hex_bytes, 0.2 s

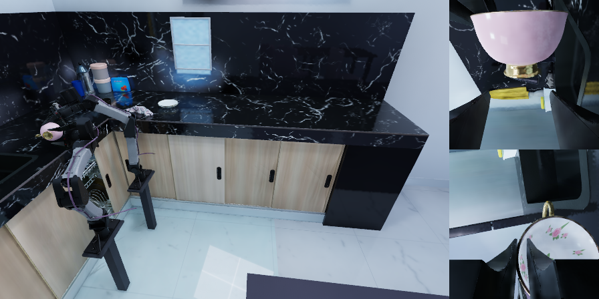R -897 513 1071, -71 23 -66, 18 97 15, 10. L -825 543 1007, -98 -3 21, -6 99 -14, 67. Camera 649, 0 52 85, 100 0 0

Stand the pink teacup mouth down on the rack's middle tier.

800800800800800800FFF7F580C88480D8227DC381
